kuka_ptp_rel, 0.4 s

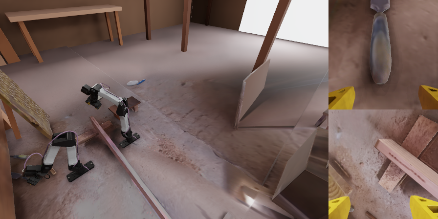R joints 31 87 114 -88 10 90, 282 -90 343, 50 10 -86, -74 -46 -48, 63. L joints 75 75 23 3 29 27, 151 492 54, 61 43 -67, 60 -80 3, 67. Camera -929 185 1176, 57 -53 -63, -68 -73 0

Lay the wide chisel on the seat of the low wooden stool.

R: GRIP(64.4)
L: PTP_REL {A1 -0.25, A2 0.07, A3 0.16, A4 -0.05, A5 -0.23, A6 -0.31}
L: GRIP(68.2)
